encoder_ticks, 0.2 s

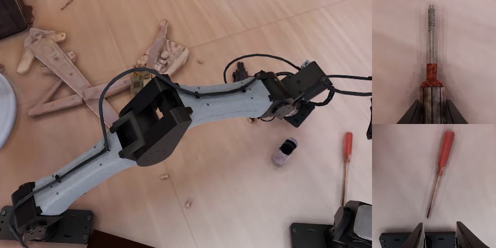R joints -15 72 65 -83 -1 -16, 184 -356 162, 1 2 -100, 1 -100 -2, 29. L joints -63 153 131 -31 -13 -17, 331 -249 18, 47 -42 -78, -66 -75 0, 22. Camera -115 6 709, 48 2 -88, 6 -100 0
1875,2864,2785,1107,2035,1871,29,1332,3787,3537,1697,1899,1858,22

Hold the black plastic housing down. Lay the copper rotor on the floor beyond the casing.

1870,2871,2785,1100,2043,1869,28,1338,3788,3533,1716,1886,1862,0
